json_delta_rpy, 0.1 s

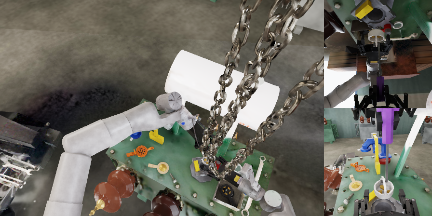R 514 -60 142, 22 96 -14, 97 -23 0, 59. L 524 -30 271, -9 -75 -65, 99 -13 2, 14. Camera 149 0 1107, 47 22 -86, 43 -90 0

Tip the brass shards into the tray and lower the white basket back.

{"right": {"position": {"x": 1.1, "y": 3.1, "z": -0.5}, "grip": 0.86}, "left": {"grip": 0.00}}
